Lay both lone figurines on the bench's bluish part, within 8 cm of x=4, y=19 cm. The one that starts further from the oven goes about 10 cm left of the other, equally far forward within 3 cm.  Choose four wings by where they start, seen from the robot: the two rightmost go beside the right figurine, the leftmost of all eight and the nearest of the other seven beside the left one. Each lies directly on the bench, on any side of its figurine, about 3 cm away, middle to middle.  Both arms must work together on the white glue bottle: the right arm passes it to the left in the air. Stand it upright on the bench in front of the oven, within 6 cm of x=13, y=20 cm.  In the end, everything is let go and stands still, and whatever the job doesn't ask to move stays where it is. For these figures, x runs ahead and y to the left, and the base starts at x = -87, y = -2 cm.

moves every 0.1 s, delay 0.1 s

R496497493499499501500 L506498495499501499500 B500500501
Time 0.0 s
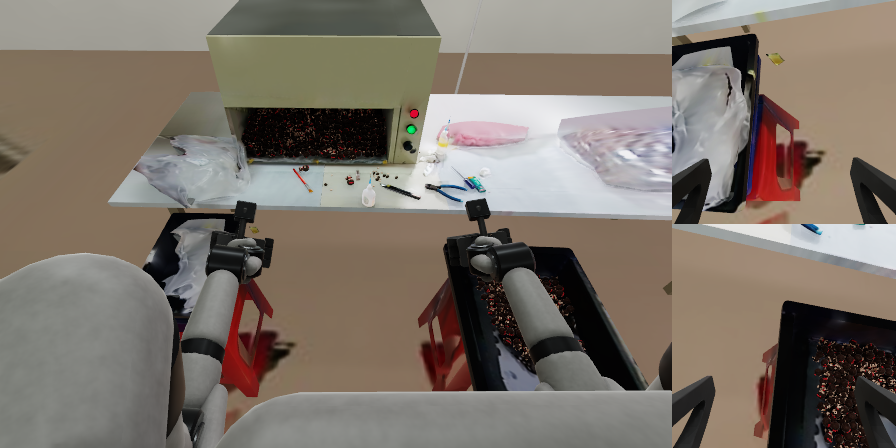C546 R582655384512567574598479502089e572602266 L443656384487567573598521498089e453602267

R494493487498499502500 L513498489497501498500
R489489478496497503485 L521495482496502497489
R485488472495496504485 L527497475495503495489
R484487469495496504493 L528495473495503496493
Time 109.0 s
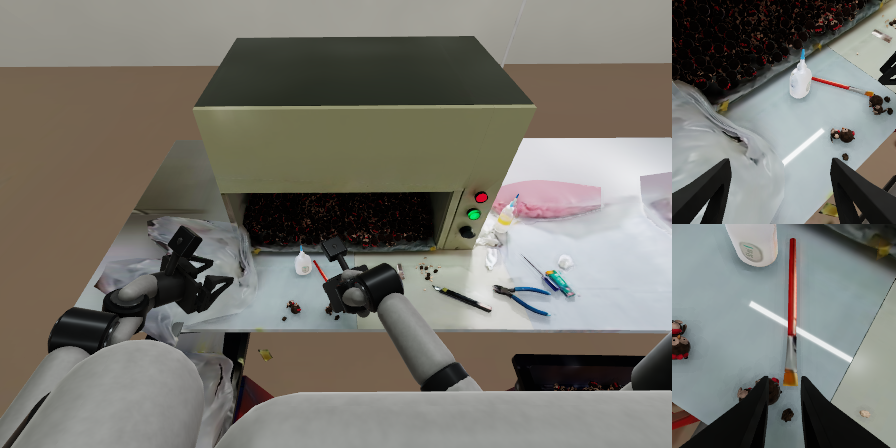C546 R499665355472582550588501548020e549607260 L439637347553553566577502437063e424591227

R526503503499508499500
R524504502499508500500
R530504504499510501500
R538503507500512500500
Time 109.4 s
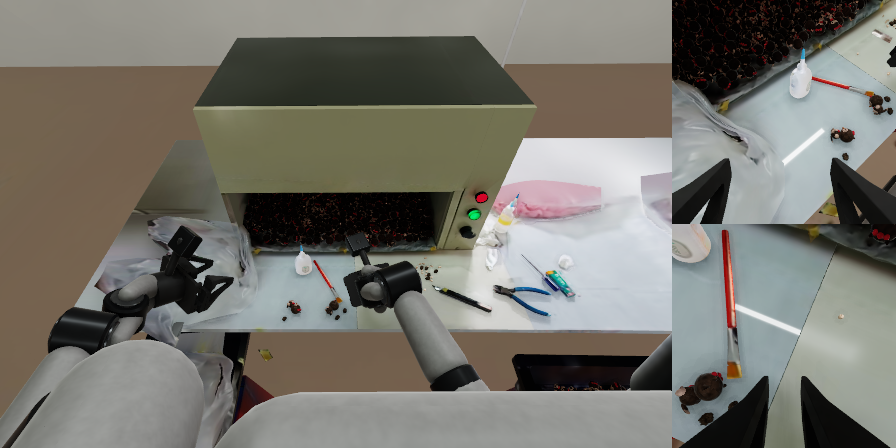C546 R511666358479582553593500537020e549608258 L439637347553553566577502437063e424591227

R523501504500508500500
R521501504500508501500
R527501507500510501500
R537501509500512500500
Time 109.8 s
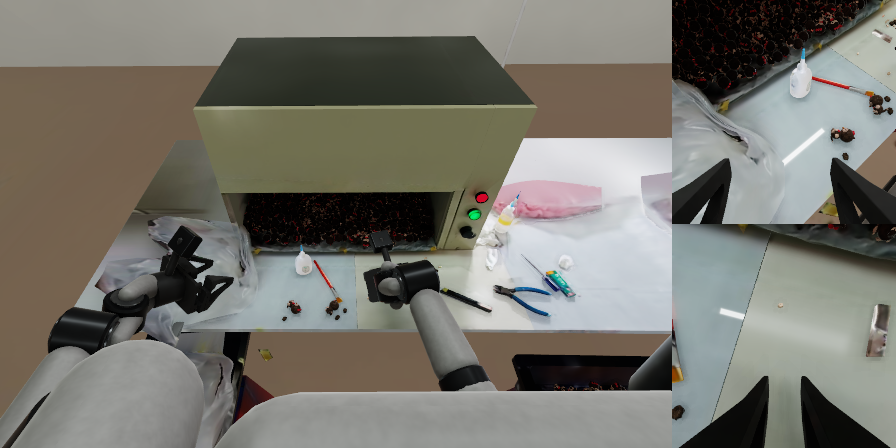C546 R523667361486583555597500524020e549609258 L439637347553553566577502437063e424591227

R523500506500508501500
R522500506500508501500
R529501508500510500500e490499503
R536501510500512500500e489499506
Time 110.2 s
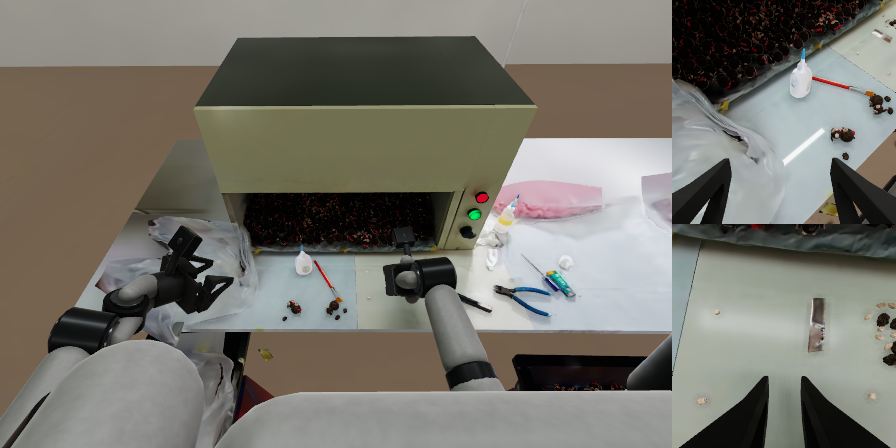C546 R535668365494582556599500511020e548609259 L439637347553553566577502437063e424591227

R521502506500508501500
R516504505500507501500
R520504507500507500500
R522503508500507500500
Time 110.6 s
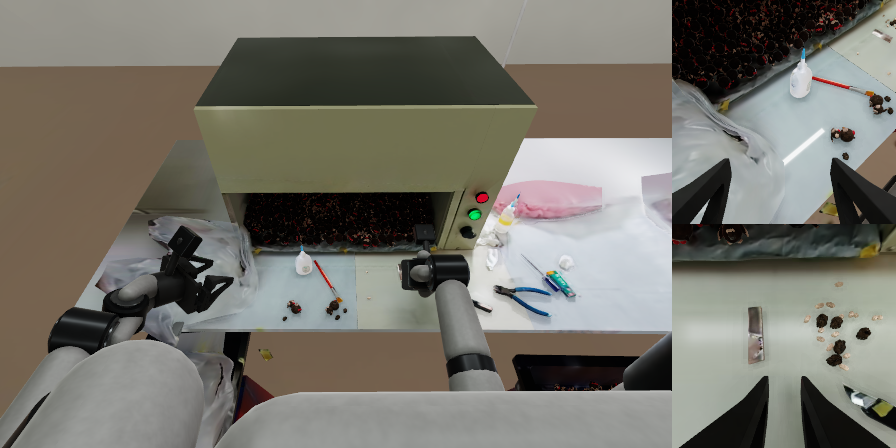C546 R546669367501583556600500499020e545608261 L439637347553553566577502437063e424591227

R517501507501506500500
R509500505501504501500
R506503503
R506505503500502500500
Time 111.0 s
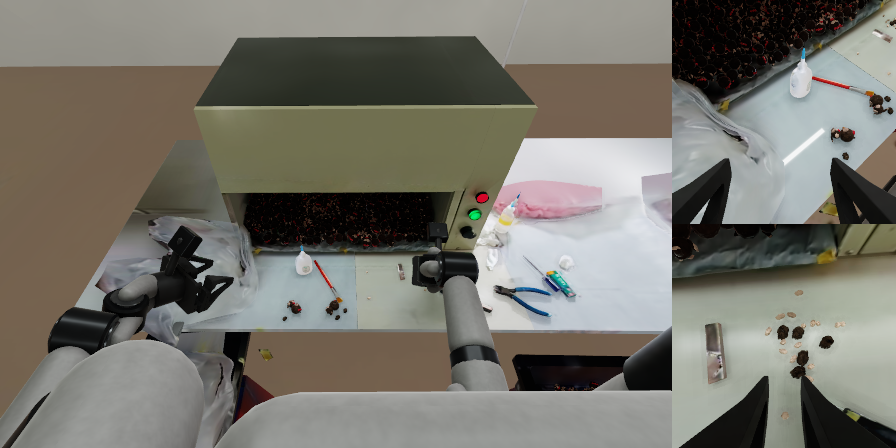C546 R553670370504582557600500492020e544607264 L439637347553553566577502437063e424591227

R506505503e494497506
R505504503500502500500e493497506
R503503504500502501500
R502503502
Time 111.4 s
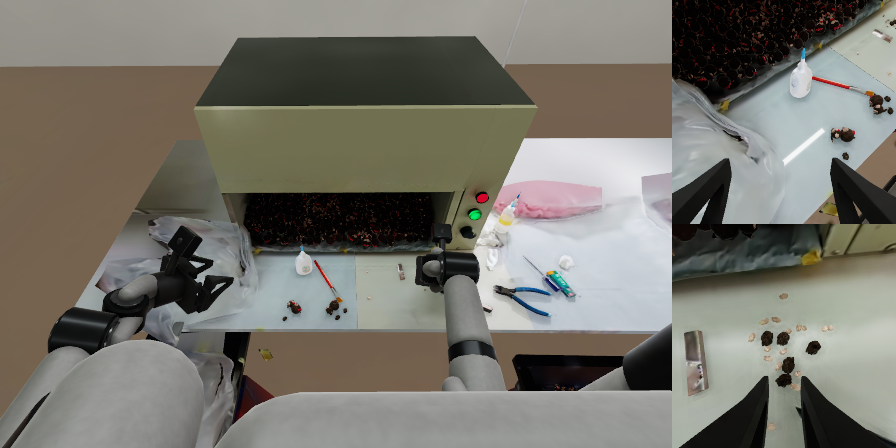C546 R555672371506582557599500489020e543606266 L439637347553553566577502437063e424591227

R501504502
R500505502
R500505501
R500501500
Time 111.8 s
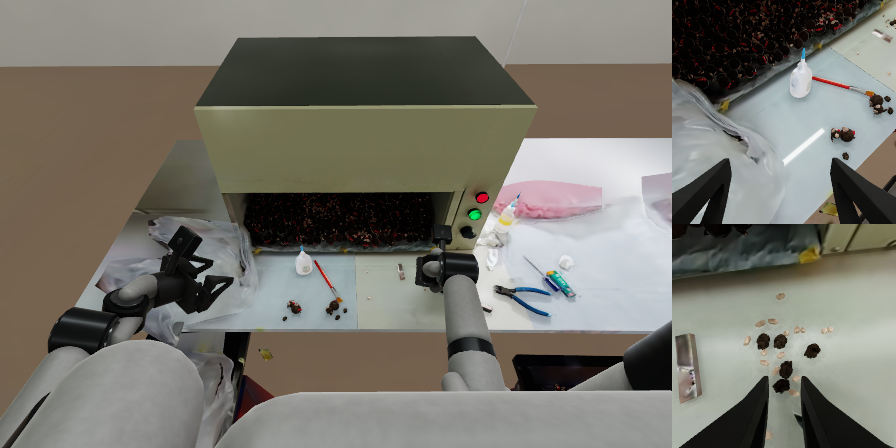C546 R556674372506582556599500489020e543606267 L439637347553553566577502437063e424591227

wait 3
R499501500
R499503500
R498504501
R498506501
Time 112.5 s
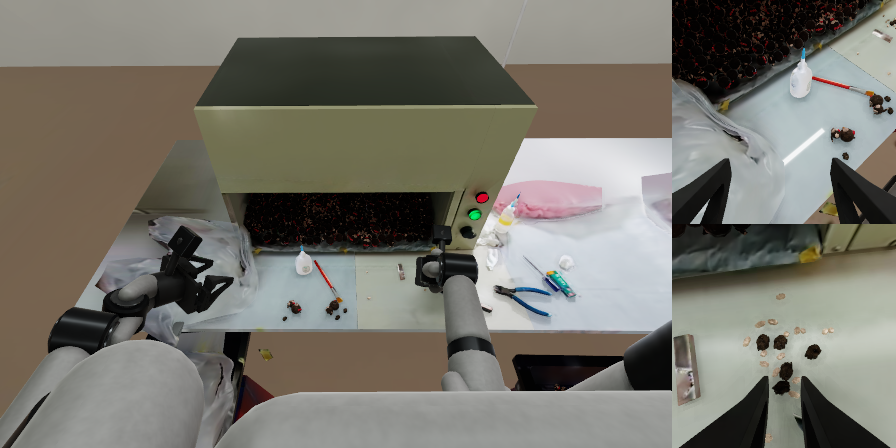C546 R556674372506582557599500489020e543605267 L439637347553553566577502437063e424591227

R500506501
R501505501
R500504501
R500503500
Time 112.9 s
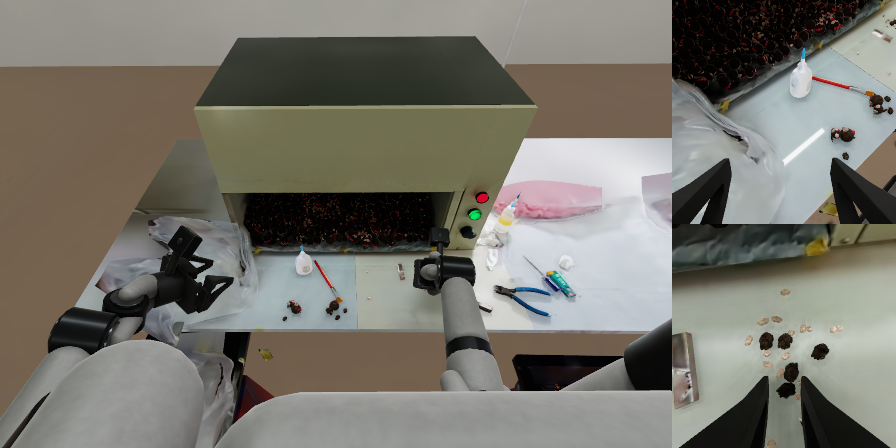C546 R555677372506582556599501489020e543605268 L439637347553553566577502437063e424591227

R501501501500501499495
R501500500500501499495
R501500500500500500491
R501500500500500500493
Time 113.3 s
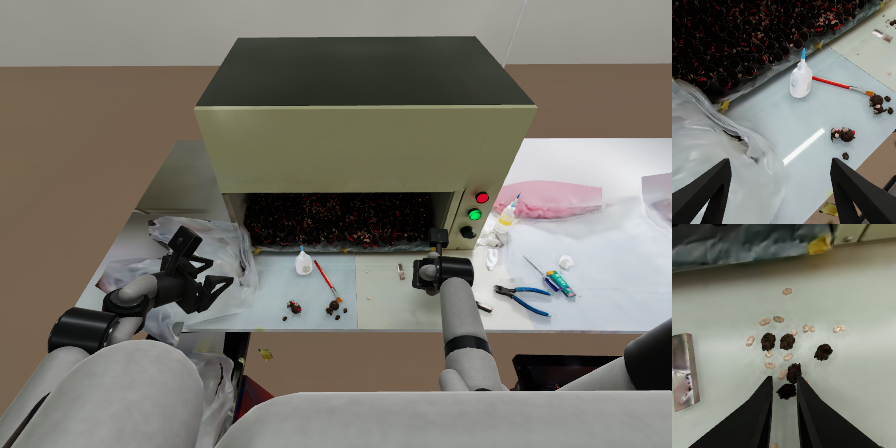C546 R555677372506582556599501488013e543605269 L439637347553553566577502437063e424591227

R501500500500500500495
R501500500500501499495
R502500500500501499495
R501496499500500500505
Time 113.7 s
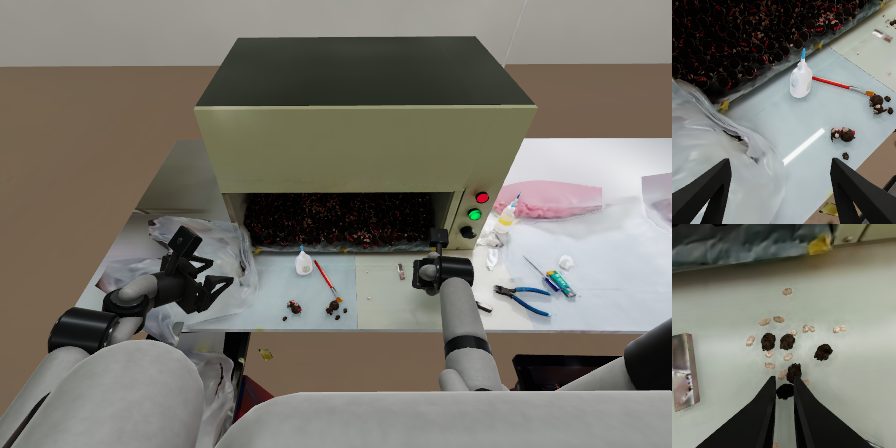C546 R555677372506582557599501488011e543605268 L439637347553553566577502437063e424591227

R501492499
R502484498
R501480496
R501484495
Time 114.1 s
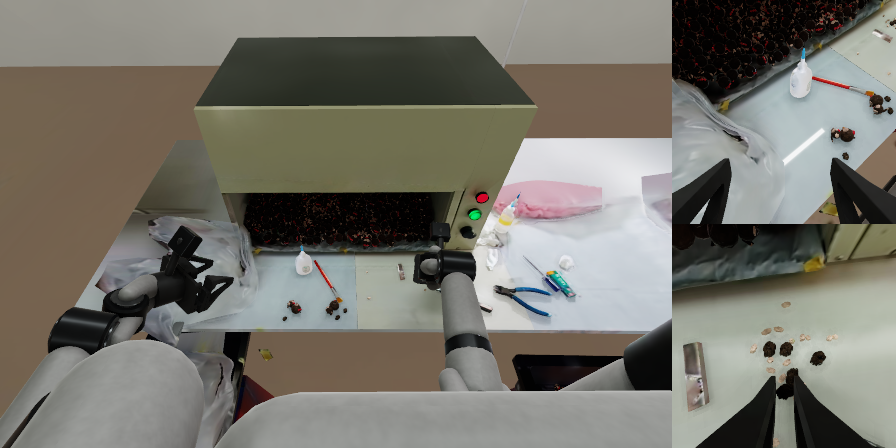C546 R555672373506582557599501488011e542605268 L439637347553553566577502437063e424591227

R501490495e495502495
R500498495e495501497
R500502496
R499502497
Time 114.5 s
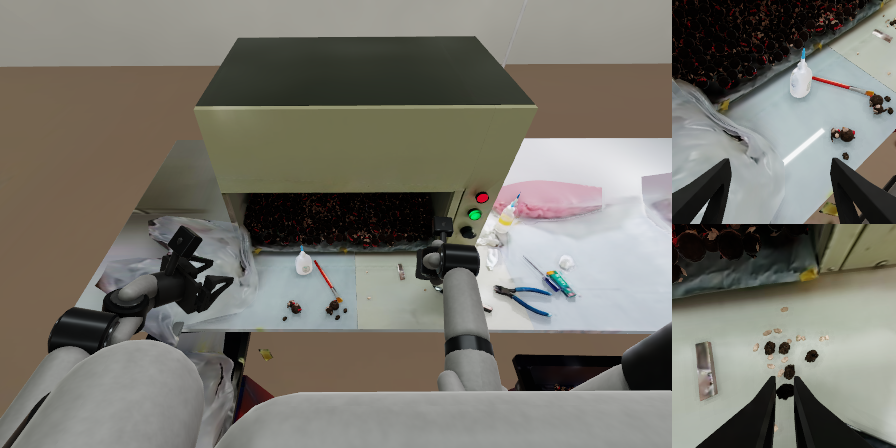C546 R555667372506582557599500488011e541606266 L439637347553553566577502437063e424591227

R500502498
R500502498
R500502498
R500501498
R500501498
R500502498
R500502498
R500502498
R500501498
R500501498
R500501498
R500501498
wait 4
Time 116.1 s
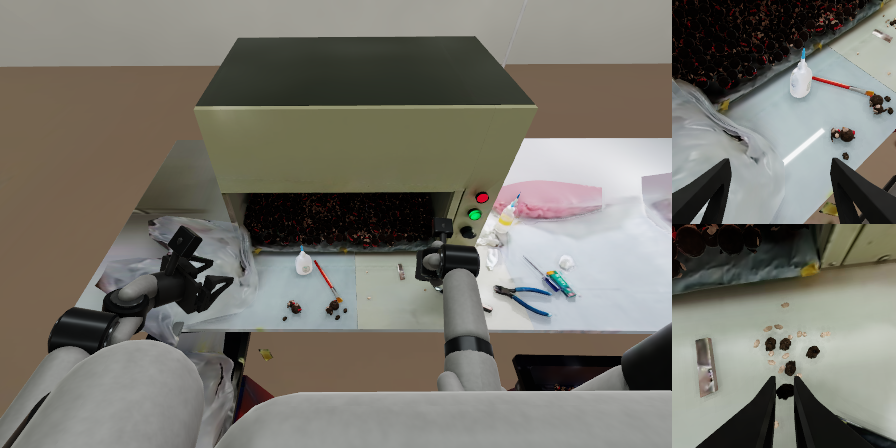C546 R555668372506582557599501488011e541606266 L439637347553553566577502437063e424591227

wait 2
R495500499500498500500
R490500498500497500500
R477500496500492500500
R469501494500489499500
R465502492499487499500
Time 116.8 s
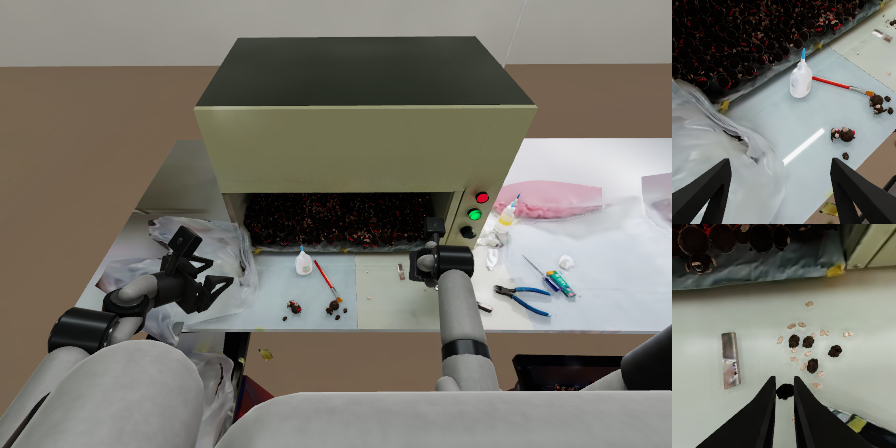C546 R548667371502582557600501496011e541606264 L439637347553553566577502437063e424591227

R466502491499487499500
R469501492500488499500
R468501492500488500500
R467502492500487500500
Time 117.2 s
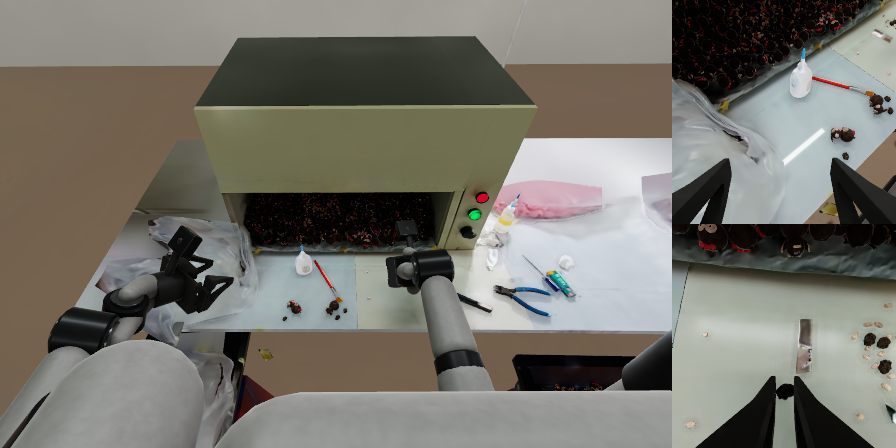C546 R533667368491582557599501514011e543607261 L439637347553553566577502437063e424591227

R467501493500487499500
R467501493500488499500
R466501493500487499500
R466501494500487499500
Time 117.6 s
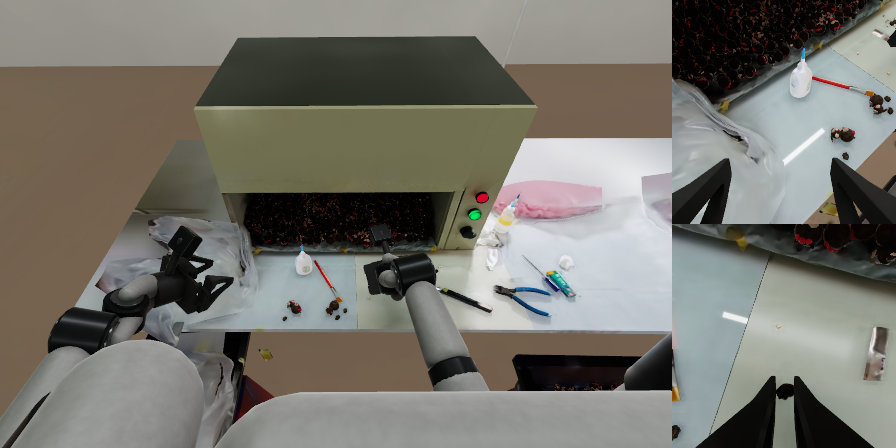C546 R519667365481582554595502531011e545608260 L439637347553553566577502437063e424591227

R467501495500487499500
R467500495500487499500
R467500495500487499500
R467500496501487499500
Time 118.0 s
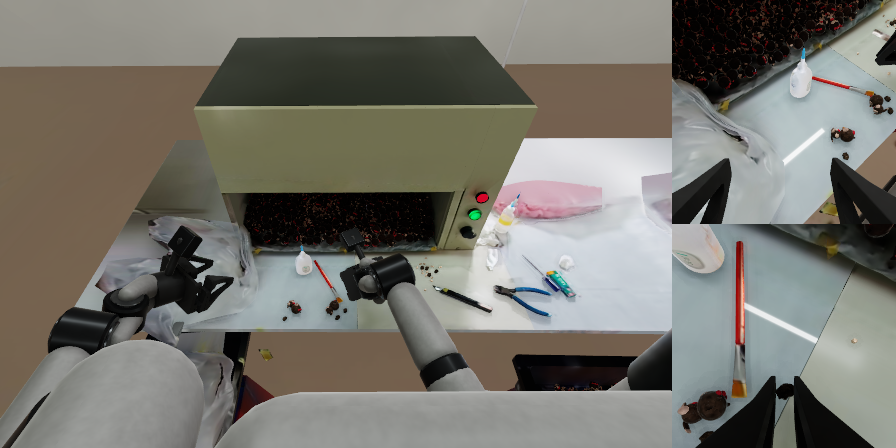C546 R504667361472582549588502547011e546607262 L439637347553553566577502437063e424591227

R466500496501487499500
R466500496501487499500
R466501496501487499500
R464500497501487500500
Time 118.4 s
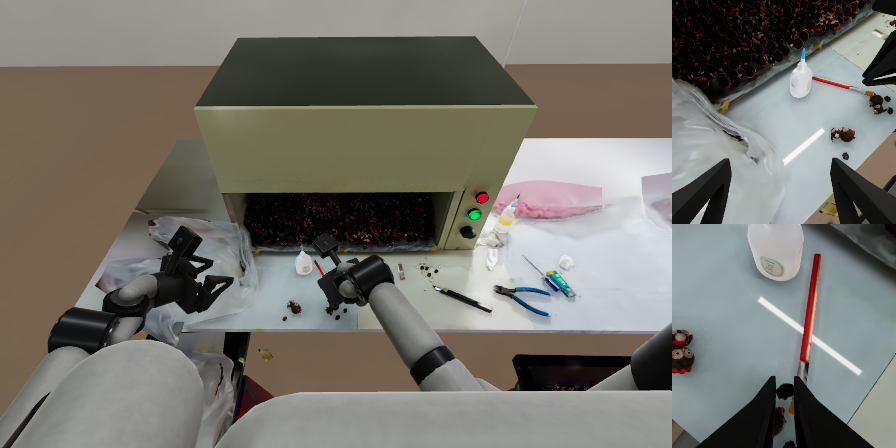C546 R491668358464583543578501562011e545605266 L439637347553553566577502437063e424591227

R470500499501489500500
R477504500501492500500
R483508501501494500500
R485509499501494500500
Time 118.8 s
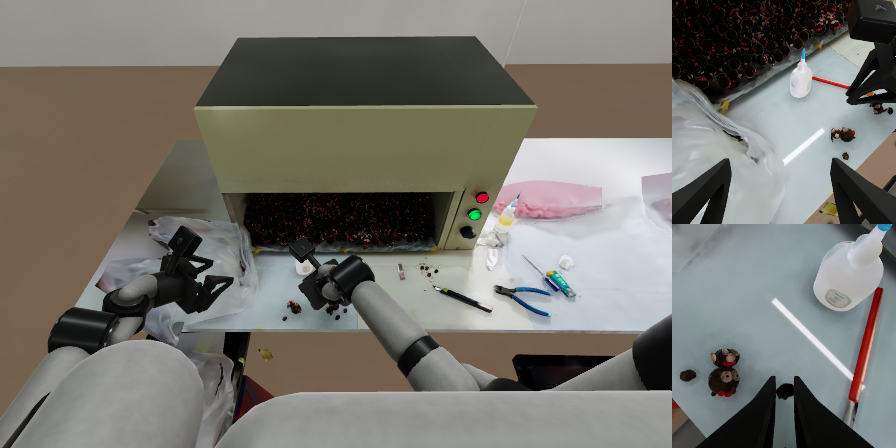C546 R480669356459583538569501572011e543603270 L439637347553553566577502437063e424591227

R491509500501496500500
R495509502
R498509502
R500508503
